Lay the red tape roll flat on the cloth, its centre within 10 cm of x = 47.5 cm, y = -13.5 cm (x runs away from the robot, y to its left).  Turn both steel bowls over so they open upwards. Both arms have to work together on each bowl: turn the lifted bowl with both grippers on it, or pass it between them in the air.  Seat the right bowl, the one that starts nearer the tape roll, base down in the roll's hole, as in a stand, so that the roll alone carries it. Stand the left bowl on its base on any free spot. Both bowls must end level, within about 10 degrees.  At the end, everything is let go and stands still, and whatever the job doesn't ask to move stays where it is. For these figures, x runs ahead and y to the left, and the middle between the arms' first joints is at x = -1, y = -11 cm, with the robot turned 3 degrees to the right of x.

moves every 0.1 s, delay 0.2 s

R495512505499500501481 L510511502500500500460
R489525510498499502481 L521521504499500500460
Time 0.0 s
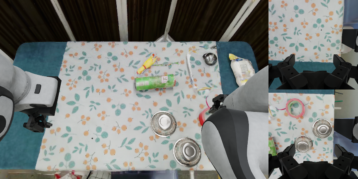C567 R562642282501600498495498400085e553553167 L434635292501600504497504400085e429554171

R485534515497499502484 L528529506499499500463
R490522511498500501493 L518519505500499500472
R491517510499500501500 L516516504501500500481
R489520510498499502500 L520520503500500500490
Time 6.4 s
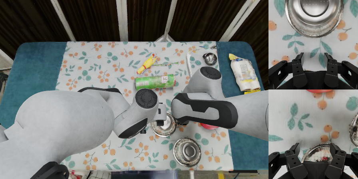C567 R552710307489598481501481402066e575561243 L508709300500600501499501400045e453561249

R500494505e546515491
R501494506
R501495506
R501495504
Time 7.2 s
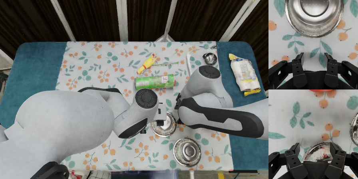C567 R552709308490598483502483402066e590566241 L508709300500600501499501400045e453561249

R499498501
hold
hold
hold
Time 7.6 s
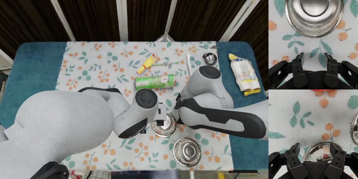C567 R551709308490598483501483401066e591566241 L508709300500600501499501400045e453561249

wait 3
L503501500
L506502500
L508503500
L507502501
L506502501
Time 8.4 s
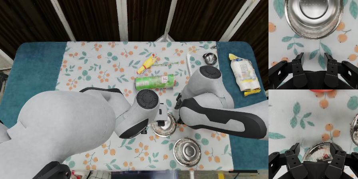C567 R552709308490598483502483401066e591566241 L510710300500600501499501400045e454561249

L506502501
L507502501
L507502501
L506502501
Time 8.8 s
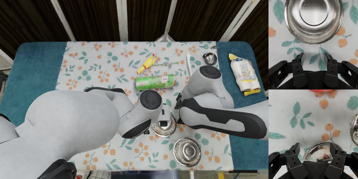C567 R552709308490598483502483401066e591566241 L512711300500600501499501400045e455562250

L506503500
L507503501
L505501501
L502502501
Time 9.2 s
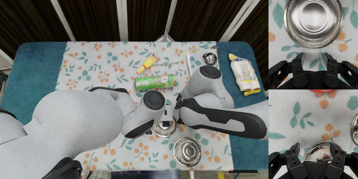C567 R552709308490598483502483401066e591566241 L515712300500600501499501400045e457564251

L499503501
L499505501
L501505501
L501505500
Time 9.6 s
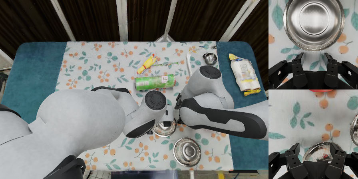C567 R552709308490598483502483401066e591566241 L516713300500600501499501400045e458564252

L500500500
hold
L500499500
hold
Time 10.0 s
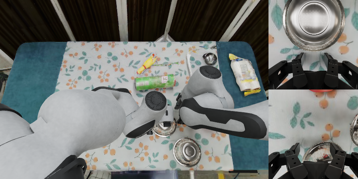C567 R552709308490598483502483401066e591566241 L515713300500600501499501400045e458565252

hold
R498505500 L500500499
R496510500 L500501499499500500500
R492509500
R491505501
R495500502
R496500501
R496500500
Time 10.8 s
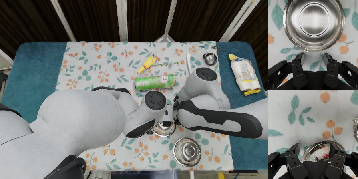C567 R549711308489598483502483401066e591568243 L515713300500600501499501400045e458564252

R494500500 L501501500
R493500500 L502501500
R491500501 L504501500
R489500501 L505501500
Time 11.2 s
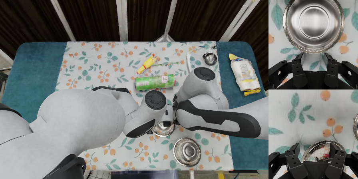C567 R548711308490598483502483401066e591568243 L515713300500600500499500400045e458565252

R489501501 L505501500
R489501502 L505501500
R489501502 L505501500
R489500502 L505501500
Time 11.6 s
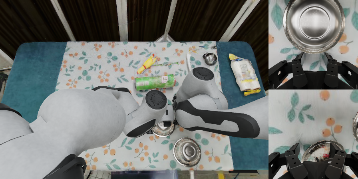C567 R548711308491598482502483402066e590568244 L515713300499600500499500400045e458565252

R489500502 L505501500
R489500502 L505501500
R489500502 L505501500
R489500502 L505501500
R490500502e504504503 L505501500e502502501
R488496502493500501500 L505501500
R488496502493500501500e510512508 L505501500e502502501
R489496504496500501500e512512506 L505501500e502502501
R488495503493501501500 L505501500
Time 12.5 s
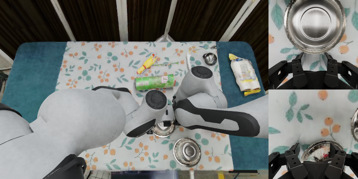C567 R547711307492597478502478403066e591569244 L515713300499600500499500400045e458565252

R488497498492501502500e509513509 L505501499e502501501
R489497504496500502500e510513508 L505501499e502501501
R490500503e512510501 L505501499e502501501
R491502499e515512501 L505501499e502501501
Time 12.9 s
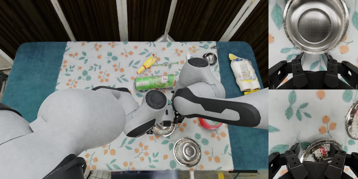C567 R547709308492595469503469405066e595573247 L515713300499600500499500400045e458565252

R489499501492501499500 L505501499
R489498501492501499500e504516513 L505501499e502501501
R488496504488500498500 L505501499
R488497501486503498500 L505501499
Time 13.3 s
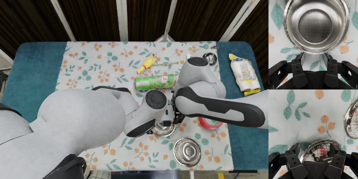C567 R546709307493593464502464407066e599577248 L515713300499600500499500400045e458565252

R488498499481504497500 L505501499
R488498501482505497500 L505501499
R489499500483506498500 L505501499
R490500499483508501500 L505501499
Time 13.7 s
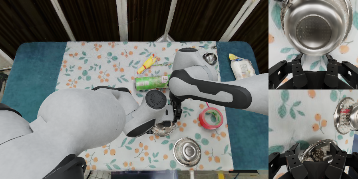C567 R545707306497585447499447415066e597583255 L515713300499600500499500400045e458565252

R490501498483510502500 L505501499
R491501498484512503495 L505501499
R491500499486512503495 L505501499
R492498498489514503487 L505501499
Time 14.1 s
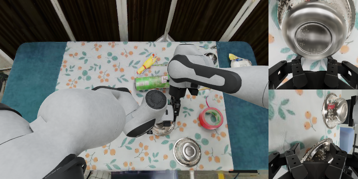C567 R544705305491569429491428431066e594592263 L515713300499600500499500400045e458565252

R492496498492517503490 L505501499
R493495497494519503485 L505501499
R493497496495519503493 L505501499
R494499496496518502493 L505501499
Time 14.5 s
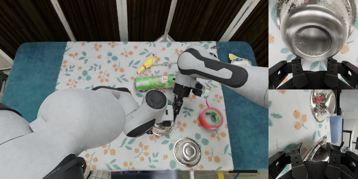C567 R543702303471555421481416449050e598598263 L515713300499600500499500400045e458565252

R493500496497519502500 L505501499
R494500496497519502500 L505501499
R494500496498519502500 L504501499
R494500496498518502500 L504501499
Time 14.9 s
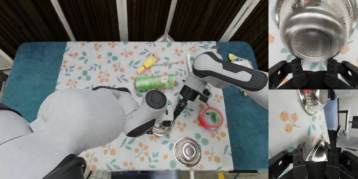C567 R543701301449549429471413461042e606597257 L515713300499600500499500400045e458565252

R494499496498519502500 L504501499
R495499496498519503495 L504501499
R495499496498519503495 L503501499
R496497495498518503495 L503501499
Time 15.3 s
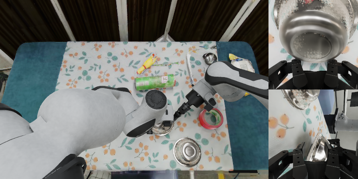C567 R542700300430544444465410473041e613594248 L515713300499600500499500400045e458565252

R495498497499518502500 L503501499
R494497498499518502500 L502501499
R494497499499518502500 L502501499
R494497500499518503500 L502501499
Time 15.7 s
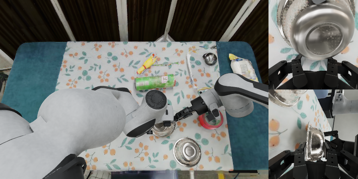C567 R541699299417540462463409483036e618592239 L515713300499600500499500400045e458565252

R494497501499519503500 L502501499
R495497502500519503500 L496497499
R495496501501518503500 L490493499
R492489500500510502495 L479485499
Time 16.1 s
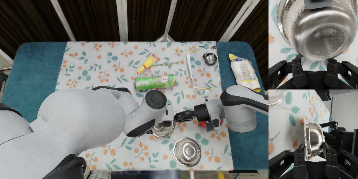C567 R539699300408537485463407495036e622590229 L515713300499600500499500400045e458565252

R489482500500503501495 L474479501
R485480503500499500492 L472478500
R485484502 L473480499
R491493499 L484487499
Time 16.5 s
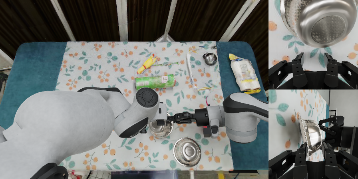C567 R536693300406534500466406500030e624589220 L507708300500600500499500400045e453560248

R493496499500501500494 L486488499
R493495500500501500494 L488490499
R490494500 L484488500
R493496501 L487489501
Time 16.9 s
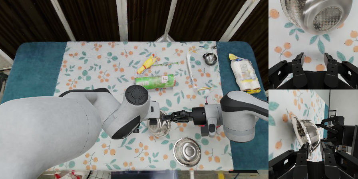C567 R532690300406535500465406500023e623586220 L500703300500600500499500400045e448556242

R494497501499500500479 L495494499
R492497501499500501479 L499497500
R490497500500500500482
R493499501500500500491
